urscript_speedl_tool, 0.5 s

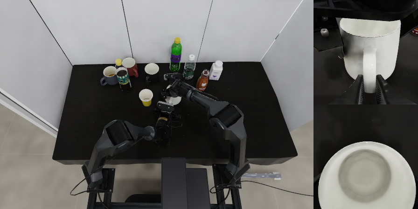R 76 881 533, -4 91 41, 99 -2 12, 89. L 52 897 465, 27 41 87, 96 1 -29, 14. Camera 944, -2 88 47, 100 2 0

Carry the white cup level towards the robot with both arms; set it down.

speedl(in_tool([0.043, 0.000, -0.098, 0.00, 0.00, 0.00]), a=5) # right
rq_move(59) # right
speedl(in_tool([0.099, -0.001, -0.044, 0.00, 0.00, 0.00]), a=5) # left
rq_move(255) # left
